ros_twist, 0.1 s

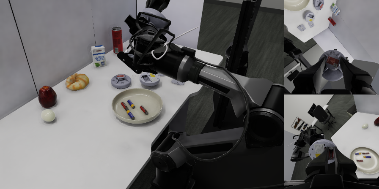R 218 67 403, 2 89 -45, 71 -33 -63, 13. L 184 121 381, 51 -84 -18, 70 29 65, 42. Camera -159 683 651, 43 -67 -60, -84 -54 -1

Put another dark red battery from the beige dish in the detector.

right_twist: {linear: {x: 0.000, y: 0.000, z: 0.000}, angular: {x: 0.00, y: 0.00, z: 0.00}}
right_gripper: {position: 0.025}
left_twist: {linear: {x: 0.000, y: 0.000, z: 0.000}, angular: {x: 0.00, y: 0.00, z: 0.00}}
left_gripper: {position: 0.020}
